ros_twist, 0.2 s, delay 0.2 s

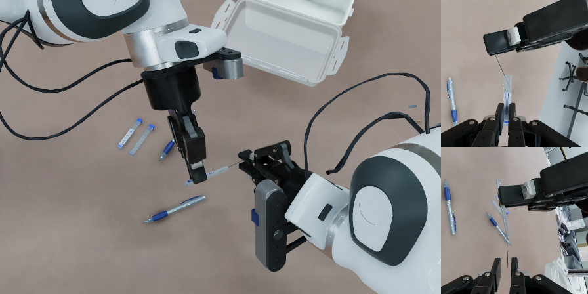R 286 -54 147, 65 56 -52, 60 4 80, 17. L 254 26 173, -66 -24 -71, -64 -30 70, 10. Camera 0 -3 799, 43 -1 -90, 0 -100 1

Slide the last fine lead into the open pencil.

right_twist: {linear: {x: 0.002, y: 0.005, z: -0.003}, angular: {x: 0.01, y: 0.01, z: 0.00}}
right_gripper: {position: 0.000}
left_twist: {linear: {x: 0.000, y: 0.000, z: 0.000}, angular: {x: 0.00, y: 0.00, z: 0.00}}
left_gripper: {position: 0.009}
